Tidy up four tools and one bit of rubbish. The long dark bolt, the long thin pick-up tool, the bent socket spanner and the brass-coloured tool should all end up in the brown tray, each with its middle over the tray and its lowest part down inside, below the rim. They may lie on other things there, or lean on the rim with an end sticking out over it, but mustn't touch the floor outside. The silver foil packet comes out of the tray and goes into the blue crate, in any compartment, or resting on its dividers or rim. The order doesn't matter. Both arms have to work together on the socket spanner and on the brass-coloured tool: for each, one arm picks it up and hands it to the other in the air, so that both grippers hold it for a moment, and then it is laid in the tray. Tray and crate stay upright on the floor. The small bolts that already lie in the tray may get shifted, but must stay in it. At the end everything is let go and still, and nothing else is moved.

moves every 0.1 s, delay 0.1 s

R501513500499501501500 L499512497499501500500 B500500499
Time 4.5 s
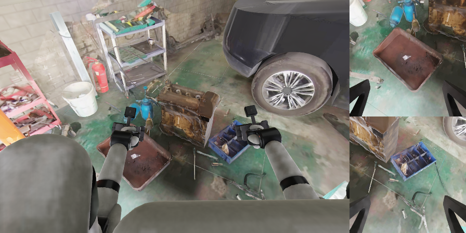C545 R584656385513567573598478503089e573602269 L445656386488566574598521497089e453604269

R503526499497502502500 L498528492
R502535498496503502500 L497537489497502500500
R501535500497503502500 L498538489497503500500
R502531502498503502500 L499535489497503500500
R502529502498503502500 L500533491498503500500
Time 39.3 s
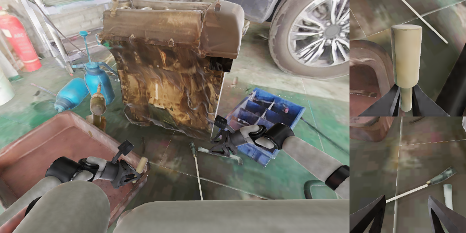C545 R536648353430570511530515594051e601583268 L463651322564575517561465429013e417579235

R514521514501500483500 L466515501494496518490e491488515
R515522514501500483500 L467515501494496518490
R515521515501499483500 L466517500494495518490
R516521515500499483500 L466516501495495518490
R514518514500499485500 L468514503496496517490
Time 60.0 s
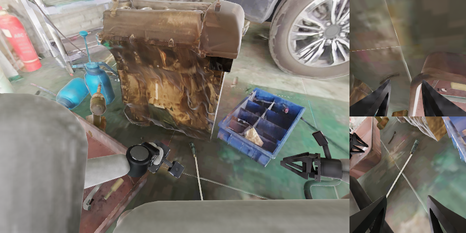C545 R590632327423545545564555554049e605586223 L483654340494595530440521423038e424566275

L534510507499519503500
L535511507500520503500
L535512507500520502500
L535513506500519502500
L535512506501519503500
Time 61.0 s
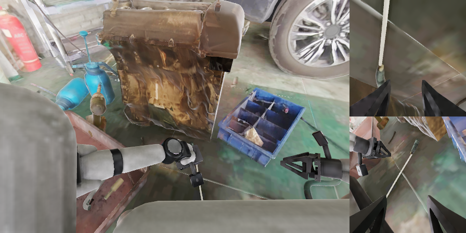C545 R590632327423545545564555554049e605586223 L513666346502595530404510475038e444575289

L515503502500507500500
L513503501500506500500
L512505500500507500500
L513505500500507500500
L512504499500506500500
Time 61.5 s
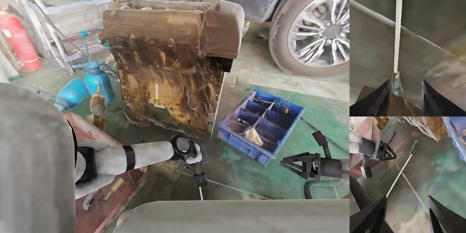C545 R590632327423545545564555554049e605586223 L519668347503595530401508486038e450576292

L510503500500505500500
L509504499499505500500
L509504500499505500500
L509503500500505500500
L507501500500503499500
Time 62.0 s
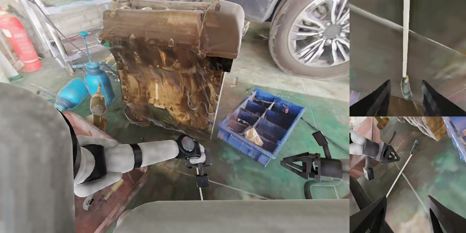C545 R590632327423545545564555554049e605586223 L523670348504595530400506493038e453576293

L504501499
L502501498
L501501498
L501501498
L501501498
L501501499
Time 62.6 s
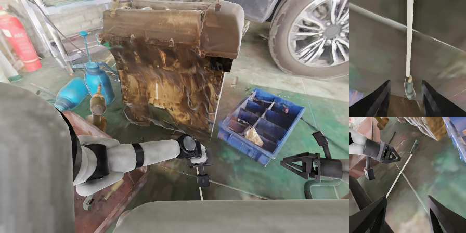C545 R590632327423545545564555554049e605586223 L524670348505595530400507494038e454576294

hold
hold
hold
L500508501500500501500
L500515503501501503500
L501522504502501504500
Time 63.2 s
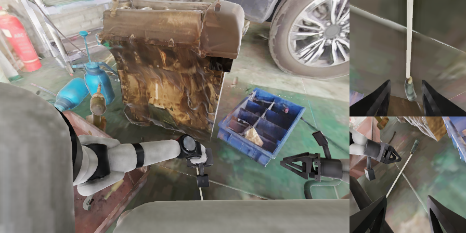C545 R590632327423545545564555554049e605586223 L522672349503595531400505495038e456577294

L504525503501500503500
L504524501
L504519502
L504516503
L504516502
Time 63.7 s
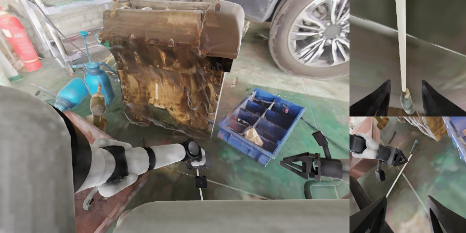C545 R590632327423545545564555554049e605586223 L523681353500595532400501495038e464580294

L503511499500500500462
L503505497500500500462
L503503498500500500478
L502502498500500500495
L502502498500500500495
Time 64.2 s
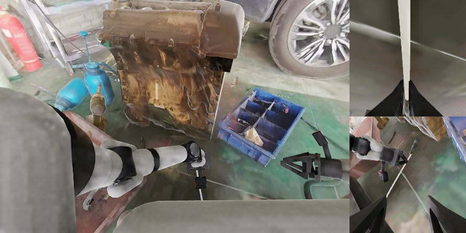C545 R590632327423545545564555554049e605586223 L523684353500595532400501496006e466581294

L501502498500500500495
L497496497
L493490496
L484482497500493498495
L473478501502487497495
L471475503503484496495
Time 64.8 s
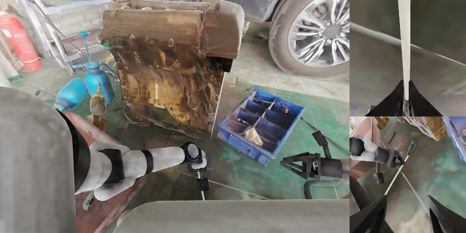C545 R590632327423545545564555554049e605586223 L522677349503595532401507488006e458580292

L471476501503483496495
L473477498503483496495
L473477498502483495495
L474478496502483495495
L474479497502483495495
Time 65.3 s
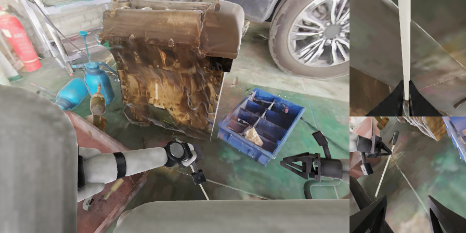C545 R590632327423545545564555554049e605586223 L510663350502592539410518461006e442576286

L474478497502483495495
L475479495502482495495
L483488498501489497495
L492498499499497499495
L496502500
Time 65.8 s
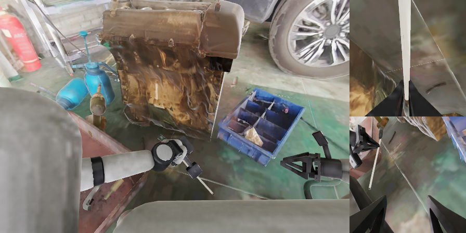C545 R590632327423545545564555554049e605586223 L501655348499591542421525444006e433572282

L498501501
L498501501
L498501501
hold
hold
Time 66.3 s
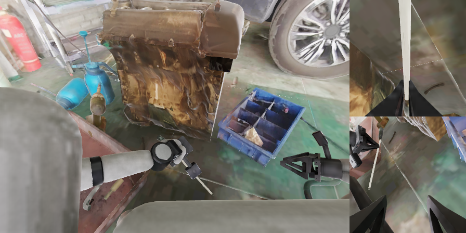C545 R590632327423545545564555554049e605586223 L501655348499591541421525444006e432572281

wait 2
L492501498503497500495
L484501496505495499495
L473501493507492499495
L466503489508490499495
L464502489507490499495
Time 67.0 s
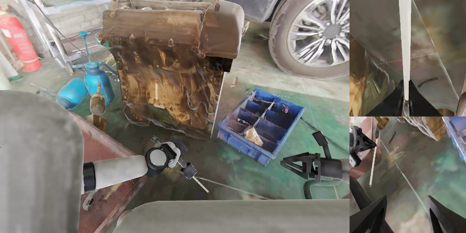C545 R590632327423545545564555554049e605586223 L492654347496587549428532438006e428571277

L465502489506490499495
L465501490504488498495
L466501488502488498495
L465501488498487499495
L464500491497486499495
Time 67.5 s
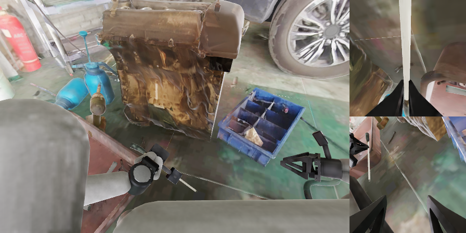C545 R590632327423545545564555554049e605586223 L475654341489585551443536426006e421568269

L464499492495486499495
L465501489494486499495
L465501489494486499495
L465501489493485498495
L464501489493485499495
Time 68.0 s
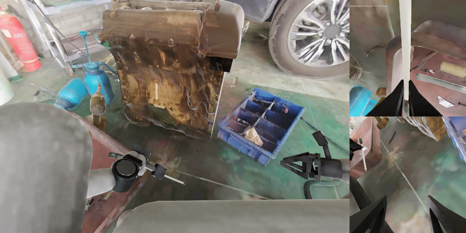C545 R590632327423545545564555554049e605586223 L458654337481591537464529411006e417562266

L464500489494486499495
L464502488494486499495
L464502488494486499495
L464503490495486500495
L464504491495486500495
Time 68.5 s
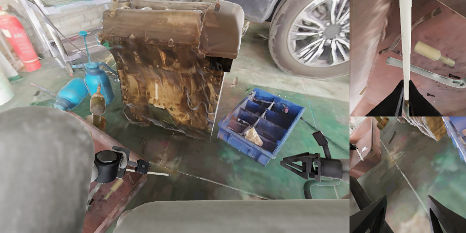C545 R590632327423545545564555554049e605586223 L440654333477595521488519403006e413557263

L464506491496485500495
L463507491497485501495
L464509491497486501495
L465510490497486500495
L464511491497486501495
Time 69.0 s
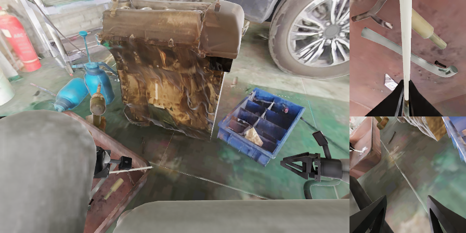C545 R590632327423545545564555554049e605586223 L423657329474596509514513402006e412556262

L464511492498486501495
L466512492498486501495
L467512492498486501495
L472517493498488501495
L481522495498491500495
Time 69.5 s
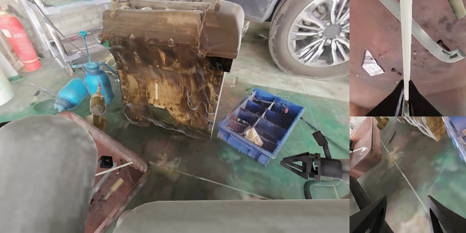C545 R590632327423545545564555554049e605586223 L404662326471596499537510408006e412558261

L494526495499496499495
L501525497
L504522499
L501515501
L499511502
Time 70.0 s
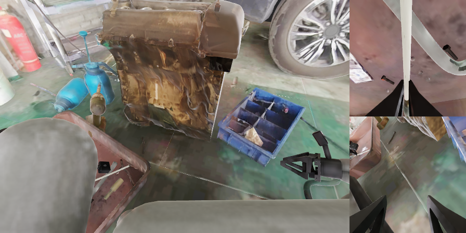C545 R590632327423545545564555554049e605586223 L403673324473596496541507409006e415565262

L499510502
L500510501
L501509500
L500509501
L499509501
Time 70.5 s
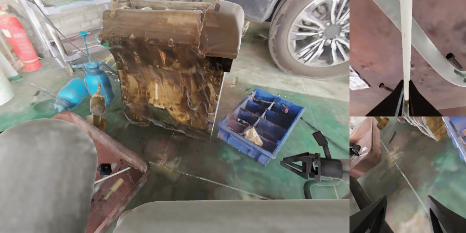C545 R590632327423545545564555554049e605586223 L403677324473596496541508409006e416569262

L499507501
L500504500500500501522
L500503500500500501522
L501503499500500500517
L499502499
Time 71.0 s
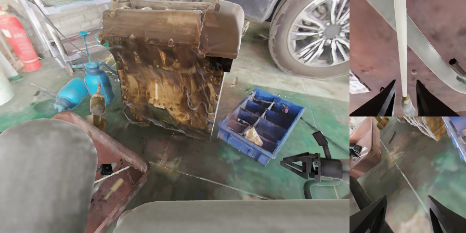C545 R590632327423545545564555554049e605586223 L403678325473596496541508409026e417570263

L498502498
L498502498
L499502499
hold
hold
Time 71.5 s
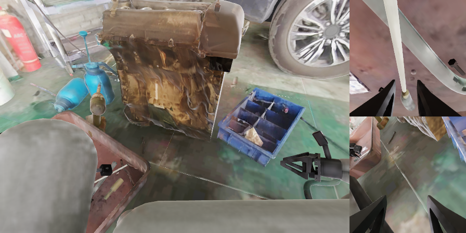C545 R590632327423545545564555554049e605586223 L403678324473596496541508409026e416569262

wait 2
L500492500
L500483500
L500475499501497500500
L499471496502494499500
L501471498507490497500
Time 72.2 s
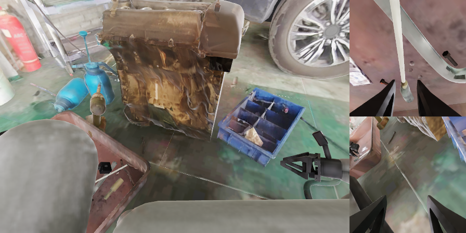C545 R590632327423545545564555554049e605586223 L405670324475597497544509411026e414564261

L500473498510486497500
L498476494509484497500
L502481488508484495500
L503480490509485495500
L500477493509485497500
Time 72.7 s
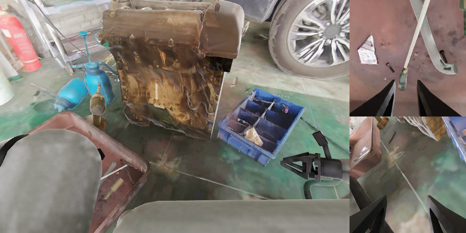C545 R590632327423545545564555554049e605586223 L405656324481598511568521430026e408552257

L501478493508485496500
L503477495509485495500
L500486497506491498500
L499496497
L503500501
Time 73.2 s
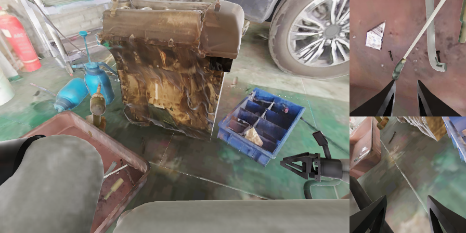C545 R590632327423545545564555554049e605586223 L405648321482597518581525446026e407540256

L503500501
L502501501
L502500502
L502500501
hold
L501502500
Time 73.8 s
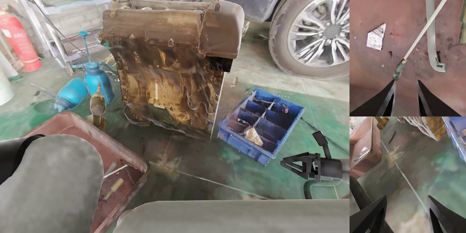C545 R590632327423545545564555554049e605586223 L406648321483597518581525446026e407540257

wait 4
B504500494
B507500489
B510500485
B511500482
B511500482
B511500482
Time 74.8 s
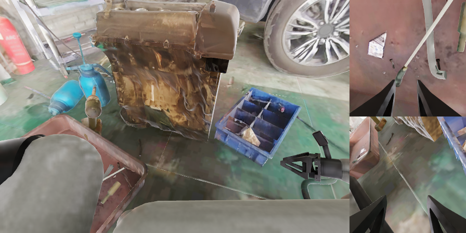C545 R590636324424545546564555553049e604590220 L406652321483597519580525445026e406544256

B512500482
B512500482
B512500482
B512500482
B512500482
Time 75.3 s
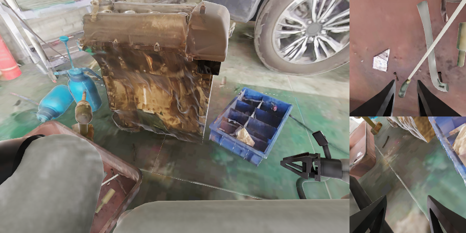C546 R591634327423545545564555554049e605588223 L407650322483597519581525446026e407542256

B512500482
B511500482
B511500482
B511501482
B512501482
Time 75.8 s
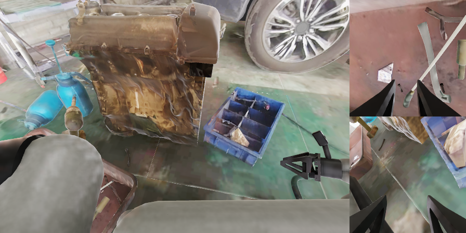C544 R592629325423545546564555554049e605583221 L408645322483597519580525445026e408537257

B512501482
B512500482
B512500482
B512500482
B512500482
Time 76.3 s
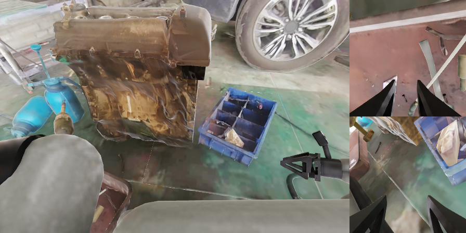C546 R590640328423545544563555555049e605593224 L406655321483597518581525447026e407548256

B512500482
B511500482
B511501482
B511501482
B512501482
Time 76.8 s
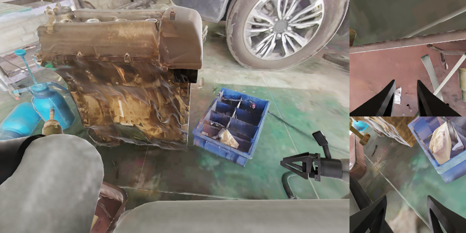C545 R589636328423545546564555554049e602590224 L404652325483597519580525445026e405545259

B512500482
B512500482
B512500482
B512501482
B512501482
